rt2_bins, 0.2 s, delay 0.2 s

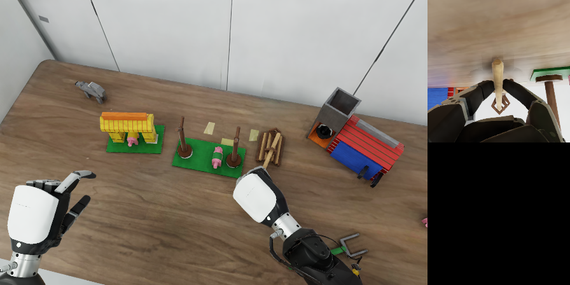R 479 -90 20, 80 -16 -58, 23 97 4, 9, tips -6 141 175, -4 170 169, -12 129 110, -34 125 105, -51 127 109. L 329 257 158, 66 -37 -66, 65 -17 74, 44, tips 55 123 171, 51 189 164, 41 132 105, 62 129 97, 78 128 96. Camera 169 -42 764, 46 10 -88, 22 -98 0

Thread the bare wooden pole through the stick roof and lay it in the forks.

0 126 128 129 133 132 132 255 128 128 128 128 128 128 128 128 128 128 128 128 128 128 128 128 128 128 128 128 128 129 128 128 128 128 128 128 128 128 128 128 128 128 128 128 128
